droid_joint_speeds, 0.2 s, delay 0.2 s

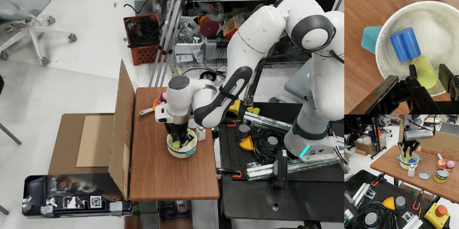R joints -2 17 9 -132 -5 149 -39, 520 70 64, -1 1 -100, -76 64 1, 36. Camera 492 858 1188, 4 -64 -77, -100 -7 0

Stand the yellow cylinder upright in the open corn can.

[-0.03, -0.11, 0.02, -0.03, 0.06, -0.07, -0.03, 1.00]
